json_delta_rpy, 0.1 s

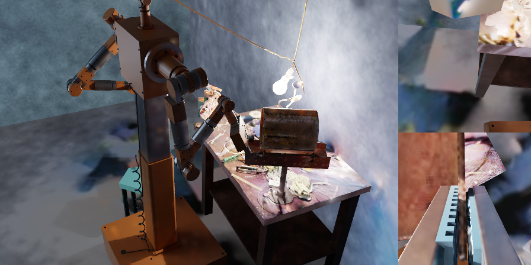R 304 -363 288, 33 -29 -90, -58 -82 6, 4. L 265 390 191, 76 0 -65, 0 -100 0, 88. Base. Camera -624 -1557 1426, 40 72 -56, 87 -49 0

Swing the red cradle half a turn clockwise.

{"right": {"position": {"x": 9.1, "y": 18.5, "z": -0.9}, "rotation": {"roll": 0.0, "pitch": -0.2, "yaw": -6.2}, "grip": 0.00}}
